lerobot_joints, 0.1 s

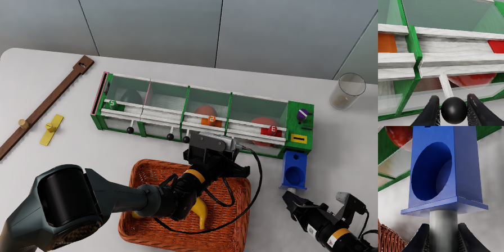R joints -25 111 -8 -57 -59 48, 261 -245 60, 67 51 -54, -4 -70 -71, 20. L joints -57 130 -61 -38 -38 -7, 354 -93 93, 72 -50 -49, -30 -86 42, 18. Camera 20 -35 939, 41 5 -91, 12 -99 0
{"right_j1.pos": -24.7, "right_j2.pos": 110.7, "right_j3.pos": -7.8, "right_j4.pos": -57.2, "right_j5.pos": -59.0, "right_j6.pos": 47.7, "right_grip.pos": 20, "left_j1.pos": -56.5, "left_j2.pos": 129.6, "left_j3.pos": -60.6, "left_j4.pos": -38.3, "left_j5.pos": -38.2, "left_j6.pos": -7.3, "left_grip.pos": 18}

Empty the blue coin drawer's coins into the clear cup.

{"right_j1.pos": -26.6, "right_j2.pos": 110.2, "right_j3.pos": -6.2, "right_j4.pos": -58.5, "right_j5.pos": -60.0, "right_j6.pos": 46.0, "right_grip.pos": 6, "left_j1.pos": -56.5, "left_j2.pos": 129.6, "left_j3.pos": -60.6, "left_j4.pos": -38.3, "left_j5.pos": -38.2, "left_j6.pos": -7.3, "left_grip.pos": 11}
